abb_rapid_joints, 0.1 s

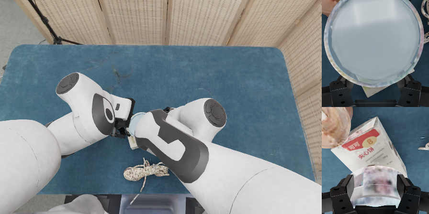R joints 31 -10 7 -161 63 160 32, 324 7 136, 7 42 -90, -99 12 -2, 56. L joints 7 -11 -25 -162 -49 145 76, 335 110 116, -4 -35 -93, -99 10 1, 56. Camera 147 -14 850, 35 2 -94, 9 -100 1
T_ROB_R: MoveAbsJ [31.2,-9.9,7.0,-161.0,62.9,159.6,31.9], vmax, fine, tool0;
T_ROB_R: g_MoveTo 56.1;
T_ROB_L: MoveAbsJ [7.0,-11.2,-24.6,-161.9,-48.7,145.4,75.9], vmax, fine, tool0;
T_ROB_L: g_MoveTo 56.1;

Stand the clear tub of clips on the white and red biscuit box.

T_ROB_R: MoveAbsJ [33.5,-1.8,8.0,-156.3,70.4,162.0,26.3], vmax, fine, tool0;
T_ROB_R: g_MoveTo 56.0;
T_ROB_L: MoveAbsJ [5.2,-6.8,-24.8,-161.2,-55.3,148.2,81.7], vmax, fine, tool0;
T_ROB_L: g_MoveTo 56.4;
